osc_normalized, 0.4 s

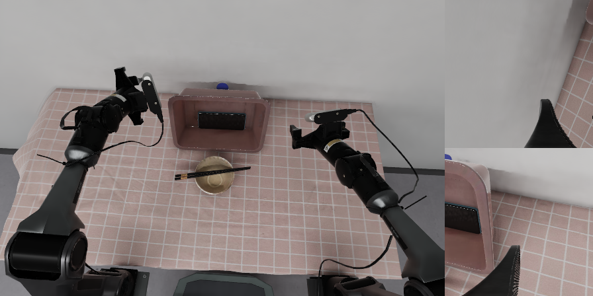R 416 -205 203, 77 18 -61, 23 -97 -1, 89. L 485 259 255, 79 -12 -60, -61 -22 -76, 41. Camera 48 36 877, 40 0 -92, 3 -100 2

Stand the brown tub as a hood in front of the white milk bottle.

done
